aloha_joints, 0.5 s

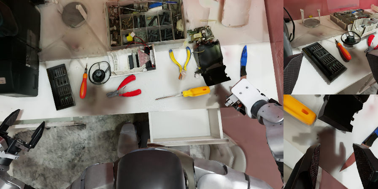R joints 68 -84 -85 -34 65 50 37, 206 -264 84, 51 20 -83, 62 -75 20, 41. L joints 32 55 79 -2 -46 36 -83, 166 349 151, 85 -45 -26, -46 -89 2, 82. Camera 151 -6 703, 11 5 -99, -6 -100 -5
[0.554, 0.963, 1.386, -0.032, -0.805, 0.632, -1.443, 1.00, 1.180, -1.463, -1.485, -0.601, 1.130, 0.881, 0.642, 0.50]

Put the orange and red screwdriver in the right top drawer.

[0.554, 0.963, 1.386, -0.032, -0.805, 0.632, -1.443, 1.00, 1.116, -1.629, -1.401, -0.356, 1.592, 0.975, 0.078, 0.49]
